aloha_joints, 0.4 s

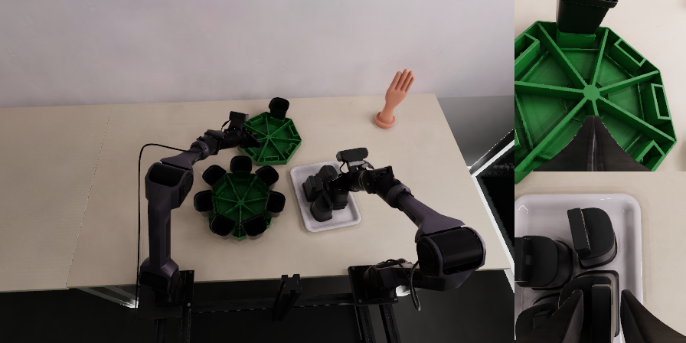R joints 13 82 -38 2 27 -1, 296 -238 132, 46 11 -88, 18 -98 -2, 28. L joints -20 125 -84 -81 23 81, 508 49 92, 53 -60 -60, -57 -77 27, 0. Camera -178 41 1010, 50 0 -86, -1 -100 -1
[-0.355, 2.188, -1.459, -1.415, 0.410, 1.412, 0.00, 0.224, 1.432, -0.670, 0.036, 0.466, -0.015, 0.29]

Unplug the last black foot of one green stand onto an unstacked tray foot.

[-0.357, 2.188, -1.459, -1.415, 0.408, 1.412, 0.00, 0.220, 1.319, -0.758, 0.031, 0.666, -0.011, 0.30]
